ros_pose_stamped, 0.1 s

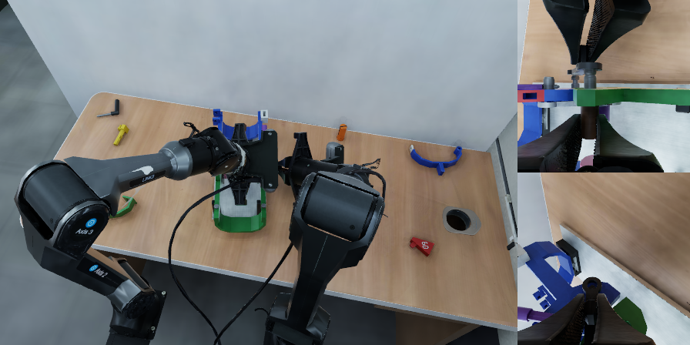R 345 -71 80, 49 62 -61, -70 -15 -70, 11. L 307 -6 103, 49 -15 -86, -87 -19 -46, 14. Camera -178 -117 807, 56 11 -82, 20 -98 1
right_pose: {position: {x: 0.3447, y: -0.0706, z: 0.0800}, orientation: {x: -0.756, y: 0.485, z: -0.042, w: 0.438}}
right_gripper: {position: 0.0112}
left_pose: {position: {x: 0.3075, y: -0.0056, z: 0.1034}, orientation: {x: -0.734, y: 0.626, z: -0.241, w: 0.105}}
left_gripper: {position: 0.0135}

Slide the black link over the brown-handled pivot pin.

right_pose: {position: {x: 0.3441, y: -0.0680, z: 0.0801}, orientation: {x: -0.758, y: 0.482, z: -0.043, w: 0.438}}
right_gripper: {position: 0.0000}
left_pose: {position: {x: 0.3075, y: -0.0056, z: 0.1034}, orientation: {x: -0.735, y: 0.625, z: -0.241, w: 0.105}}
left_gripper: {position: 0.0000}
